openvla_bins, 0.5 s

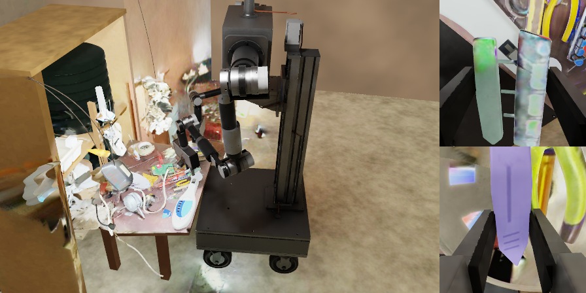R -114 4 2208, 1 83 56, 16 -56 82, 19. L -145 119 1938, 11 73 68, -59 -50 63, 41. Base. Camera 1319, 0 -83 -56

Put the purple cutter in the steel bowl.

131 143 139 128 126 128 46 136 121 132 130 133 128 115 128 128 128
